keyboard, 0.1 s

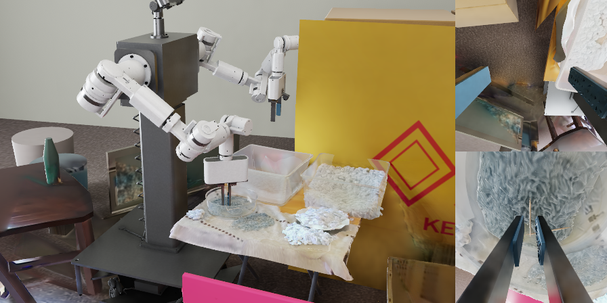R -6 858 1782, 0 100 0, 98 0 21, 13. L 214 644 2231, -1 100 0, -32 0 -95, 94. Camera 890, 0 34 94, 100 0 0

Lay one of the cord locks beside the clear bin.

R> a2 r10 s1
